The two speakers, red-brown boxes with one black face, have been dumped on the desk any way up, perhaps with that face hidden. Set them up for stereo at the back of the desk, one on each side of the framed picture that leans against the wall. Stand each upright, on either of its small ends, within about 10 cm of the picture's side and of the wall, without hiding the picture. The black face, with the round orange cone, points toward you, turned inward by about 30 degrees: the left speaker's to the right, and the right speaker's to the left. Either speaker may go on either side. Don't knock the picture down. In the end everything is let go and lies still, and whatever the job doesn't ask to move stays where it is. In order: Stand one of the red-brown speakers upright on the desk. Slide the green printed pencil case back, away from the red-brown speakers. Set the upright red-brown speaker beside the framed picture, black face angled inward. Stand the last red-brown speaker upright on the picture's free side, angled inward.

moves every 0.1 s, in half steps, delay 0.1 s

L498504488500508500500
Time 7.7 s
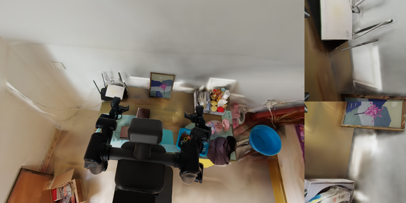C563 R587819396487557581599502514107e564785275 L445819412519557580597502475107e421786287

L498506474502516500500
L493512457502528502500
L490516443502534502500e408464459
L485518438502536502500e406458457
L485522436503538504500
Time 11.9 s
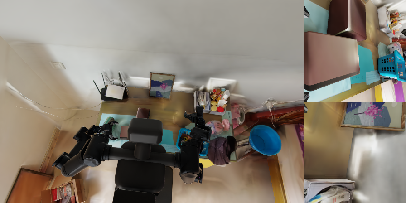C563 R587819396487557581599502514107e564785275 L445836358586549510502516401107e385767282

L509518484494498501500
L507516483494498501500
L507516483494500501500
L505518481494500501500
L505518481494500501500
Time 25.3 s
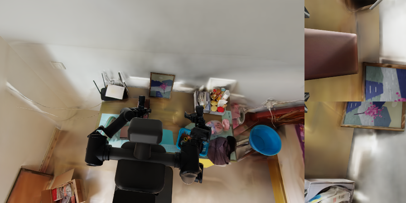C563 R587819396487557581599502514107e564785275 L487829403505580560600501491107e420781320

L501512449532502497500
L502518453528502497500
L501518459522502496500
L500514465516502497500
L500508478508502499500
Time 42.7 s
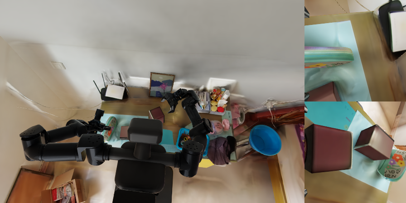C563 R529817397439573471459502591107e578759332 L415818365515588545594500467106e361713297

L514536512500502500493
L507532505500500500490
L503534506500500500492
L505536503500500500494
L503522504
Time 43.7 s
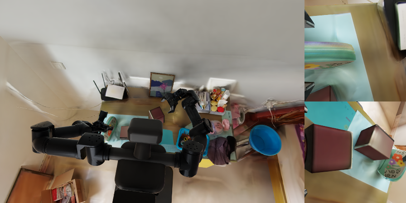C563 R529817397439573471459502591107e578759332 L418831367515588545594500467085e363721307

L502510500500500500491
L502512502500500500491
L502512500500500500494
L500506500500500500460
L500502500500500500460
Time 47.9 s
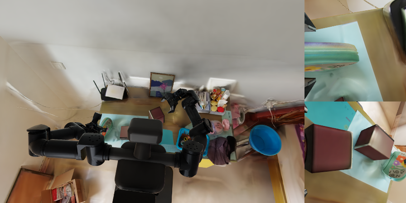C563 R529817397439573471459502591107e578759332 L407834365518588544592500460075e361717302

L499448496500500500532
L508412511504500499523
L514392524506498499507
L528412546513496496500
L536442559517496495500
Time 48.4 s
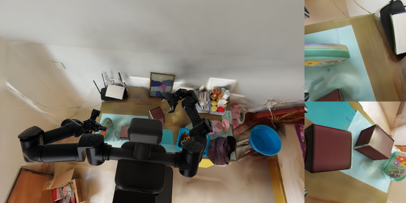C563 R529817397439573471459502591107e578759332 L408818367518588545592500462107e361711295

L544460555517496495500
L530472535511498496500
L534486535513498496500
L543492548517496495500
L554494554519494493500
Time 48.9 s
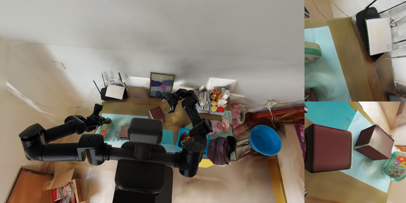C563 R529817397439573471459502591107e578759332 L417810378519580557594502465107e361713298

L534498535513496496500
L534500533513496496500
L538502546515494495500
L547502551517496493500
L532504535513496496500
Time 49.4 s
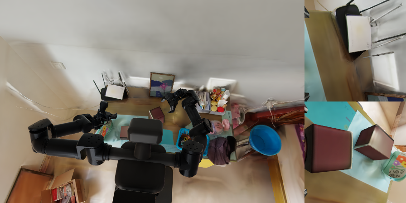C563 R529817397439573471459502591107e578759332 L427809391520569570595503470107e363720308

L525506526510496498500
L523504527510496498500
L523502527510498496500
L517504519508498497500
L513504516506498499500
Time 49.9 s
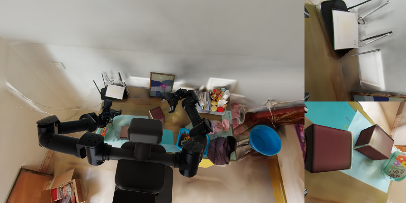C563 R529817397439573471459502591107e578759332 L433809398520561577596503473107e365725316

L512504512504498499500
L510502512
L508502511504498499500
L508500513
L508502511504498497500
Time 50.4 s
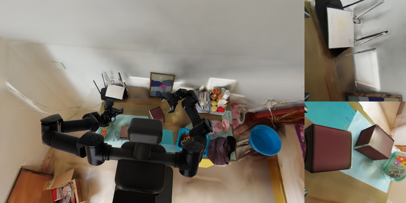C563 R529817397439573471459502591107e578759332 L436809402519558579597503475107e367728319

L505502507e504514499
hold
hold
hold
hold
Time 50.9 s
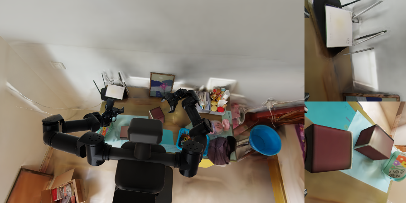C563 R529817397439573471459502591107e578759332 L437809403519557580597502475107e368730319

hold
hold
hold
hold
R494512491500502500500
R488524480500504500500
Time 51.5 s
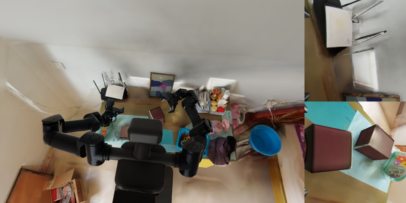C563 R529817398438573471459502591107e578760332 L437809403519557580597502476107e368730319

R482532477
R480532479
R479526485
R478522488e498500500
R480518491e499498504
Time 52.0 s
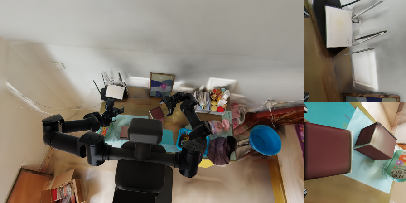C563 R525823394438573472461501592107e578762329 L437809403519557580597502476107e368730319

R488518492
R491516493
R486518492
R482522489
R480522489
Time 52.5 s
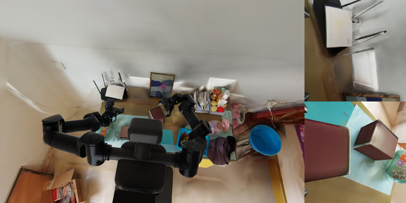C563 R522827393438573472461501592107e577763329 L437809403519557580597502476107e368730319

R480522487
R480522489
R484518489
R486514492
R491508493498500500466
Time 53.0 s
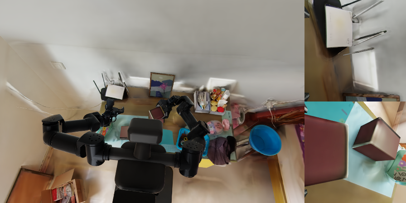C563 R519831391438573472461502592107e575764329 L437809403519557580597502476107e368730319

R493504495498500500466
R497504496500500500473
R497504496500500500476
R497502496500498500475
R497502496500498500475
R497470496
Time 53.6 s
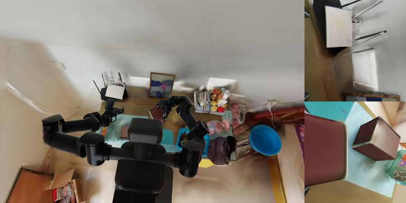C563 R518831391438573472461502592098e575764329 L437809403519557580597502476107e368730319

R497438496
R498446502
R499472508
R501492504
R499492504
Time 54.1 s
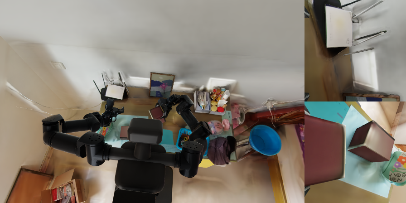C563 R518825390439574471460503592098e579764327 L437809403519557580597502476107e368730319

R499492504
R499490506
R499492506
R501494504
R500496502
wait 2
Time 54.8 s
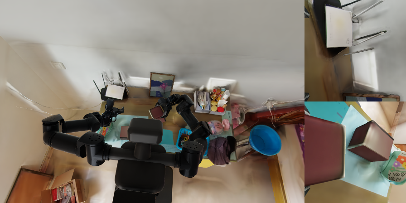C563 R518824390438573471460502592098e579764327 L437809403519557580597502476107e368730319

hold
R511494506500510500490
R524488512500518500490
R544490519500528500490
R555494523502536502490
R559500524502540502490
R558504521500540500490
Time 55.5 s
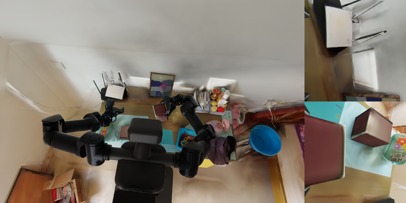C563 R526821396433573487482500598098e586764322 L437809403519557580597502476107e368730319

R554504519500538500490
R552502522500538502490
R550504522500538502490
R550504522502540500490
R548504522502540500490
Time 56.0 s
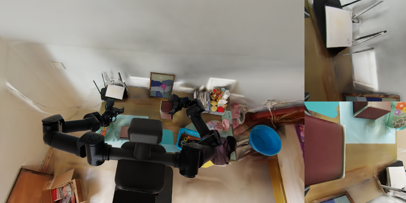C563 R539821403432572512517499599098e592765313 L437809403519557580597502476107e368730319

R546504521500538502490
R544504521500538502490
R542504521502538500490
R540504522502538500490
R538504522500538502490
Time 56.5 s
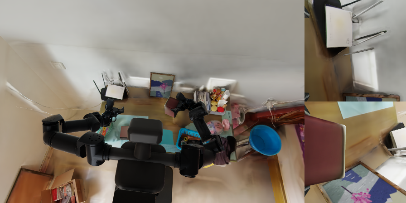C563 R551821409440572536550498587098e594767307 L437809403519557580597502476107e368730319

R534502523501538504490
R532502523502538502490
R530502523502538502490
R526502524502538502490
R524500524502538502490
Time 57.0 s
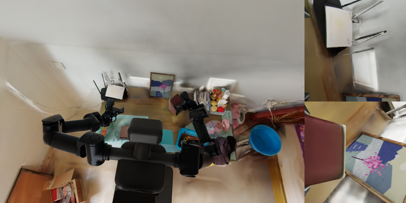C563 R561822416456570556577497564098e590771303 L437809403519557580597502476107e368730319

R524500524503538504490
R522500525503538504490
R522502523502538502490
R518500523502538502490
R520500525502538502490
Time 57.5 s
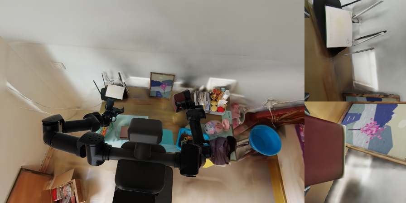C563 R568822422477569569594497534098e580777304 L437809403519557580597502476107e368730319

R518500525502538502490
R519500527502540502490
R515498528503538504490
R511498529503538504490
R511500527502538502490
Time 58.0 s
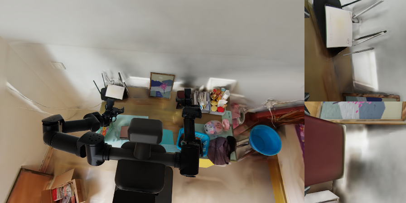C563 R574822428502568574600498500098e566780308 L437809403519557580597502476107e368730319

R509500527502538502490e460496527
R507498527504538501490e468492528
R511496529504538499490
R505498528502538502490
R499500529503538504490
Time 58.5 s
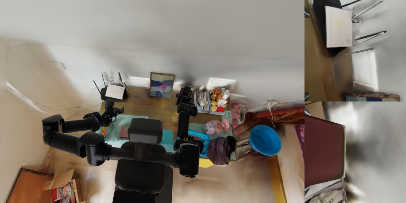C563 R578823434527566570594499465098e555779315 L437809403519557580597502476107e368730319

R504506526502530500490
R501514520502522498490
R498516514502516498490
R496514511502512498490
R498508511500510498490
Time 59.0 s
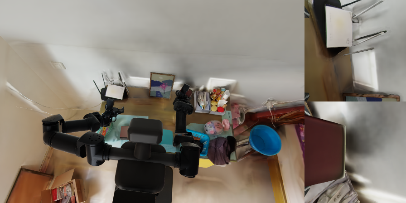C563 R579826438542566563583501444098e554775321 L437809403519557580597502476107e368730319

R497508507
R497508507e521494505
R496512503e527496502
R506508501
R508500501
